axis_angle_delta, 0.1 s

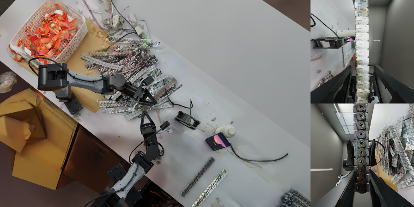R 285 -63 227, 38 93 -2, -2 -1 -100, 30. L 347 -41 226, 47 -88 -2, 2 -1 100, 52. Camera 251 -194 1323, 9 13 -99, 83 -56 0

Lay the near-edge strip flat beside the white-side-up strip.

right position: -0.2 -0.5 0.0; gripper: 0.0
left position: -0.1 0.5 0.0
